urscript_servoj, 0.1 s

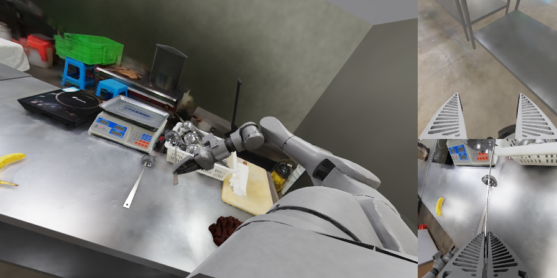R joints -118 -77 65 -88 137 -68 -16, 397 -429 157, 42 44 -79, -34 -74 -59, 4. L joints 67 0 0 -102 0 54 1, 447 231 -197, 52 1 -85, 0 -100 -1, 119. Base. Head -48 39. Camera 48 -22 636, 49 -74 -46, -65 -66 37
servoj([-2.0660, -1.3383, 1.1283, -1.5380, 2.3857, -1.1816, -0.2721]) # right
rq_move(246) # right
servoj([1.1720, -0.0012, 0.0061, -1.7817, 0.0074, 0.9351, 0.0110]) # left
rq_move(3) # left
set_base([0.000, 0.000, 0.0000])
set_head([-0.8389, 0.6799])

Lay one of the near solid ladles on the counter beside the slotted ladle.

servoj([-2.0890, -1.3225, 0.9816, -1.5284, 2.4300, -1.0857, -0.1525]) # right
rq_move(255) # right
set_base([0.000, 0.000, -0.0005])
set_head([-0.8386, 0.6789])
